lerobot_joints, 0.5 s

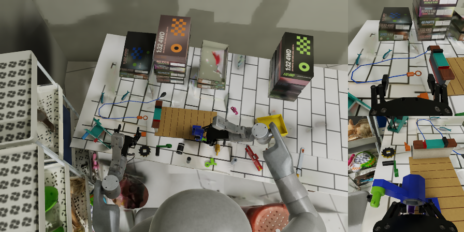R joints 27 37 -33 -84 20 15 62, 449 -62 108, 13 87 -47, 99 -15 0, 18. L joints 22 8 -2 -121 -6 25 -8, 459 229 125, 96 -13 -27, -13 -99 0, 69. Camera 68 54 1236, 38 -1 -93, 2 -100 2
{"right_j1.pos": 27.3, "right_j2.pos": 37.1, "right_j3.pos": -33.4, "right_j4.pos": -84.4, "right_j5.pos": 19.5, "right_j6.pos": 15.4, "right_j7.pos": 62.5, "right_grip.pos": 26, "left_j1.pos": 22.3, "left_j2.pos": 8.1, "left_j3.pos": -2.4, "left_j4.pos": -121.0, "left_j5.pos": -5.7, "left_j6.pos": 24.6, "left_j7.pos": -8.5, "left_grip.pos": 100}

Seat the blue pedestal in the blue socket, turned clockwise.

{"right_j1.pos": 42.2, "right_j2.pos": 32.5, "right_j3.pos": -42.6, "right_j4.pos": -66.5, "right_j5.pos": 21.7, "right_j6.pos": 7.2, "right_j7.pos": 70.8, "right_grip.pos": 6, "left_j1.pos": 22.3, "left_j2.pos": 8.1, "left_j3.pos": -2.4, "left_j4.pos": -121.0, "left_j5.pos": -5.7, "left_j6.pos": 24.6, "left_j7.pos": -8.5, "left_grip.pos": 100}
